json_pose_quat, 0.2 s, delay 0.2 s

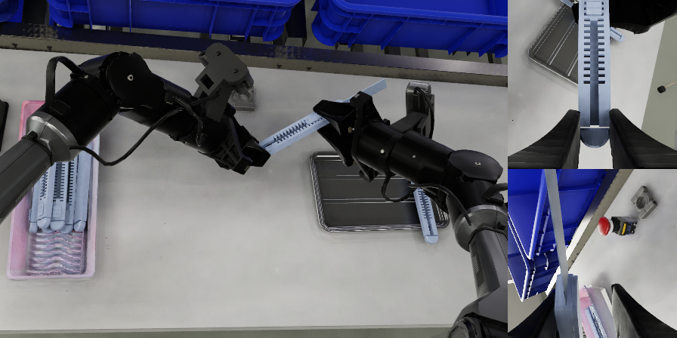R 404 -261 215, 72 52 -45, -31 -35 -89, 32. L 356 -156 211, -3 -78 -62, -85 -32 43, 21. Camera 5 0 875, 43 -20 -88, -10 -98 18
{"right": {"position": [0.404, -0.261, 0.215], "rotation": [0.453, -0.778, 0.348, -0.260], "gripper": 0.032}, "left": {"position": [0.356, -0.156, 0.211], "rotation": [0.386, 0.786, -0.440, 0.200], "gripper": 0.021}}

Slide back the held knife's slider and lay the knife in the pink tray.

{"right": {"position": [0.367, -0.196, 0.199], "rotation": [0.449, -0.784, 0.340, -0.260], "gripper": 0.031}, "left": {"position": [0.358, -0.156, 0.213], "rotation": [0.386, 0.787, -0.435, 0.207], "gripper": 0.000}}
